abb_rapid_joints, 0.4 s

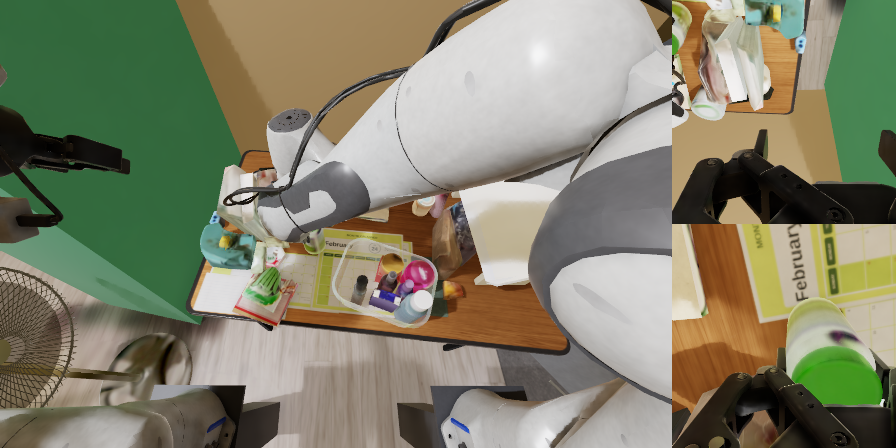R joints 34 22 7 -122 -5 143 -30, 431 71 80, -2 -1 -100, -95 30 1, 61. L joints 1 -63 7 -160 2 126 6, 351 349 409, 50 -1 -87, 4 100 1, 87. Camera 75 -3 708, 51 1 -86, 0 -100 -1
T_ROB_R: MoveAbsJ [33.9,21.7,7.0,-121.6,-4.6,142.7,-29.8], vmax, fine, tool0;
T_ROB_R: g_MoveTo 61.4;
T_ROB_L: MoveAbsJ [1.4,-63.5,6.8,-159.6,2.2,126.1,6.3], vmax, fine, tool0;
T_ROB_L: g_MoveTo 87.5;

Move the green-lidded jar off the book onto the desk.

T_ROB_R: MoveAbsJ [33.8,23.0,7.0,-120.7,-5.2,144.0,-29.6], vmax, fine, tool0;
T_ROB_R: g_MoveTo 20.6;
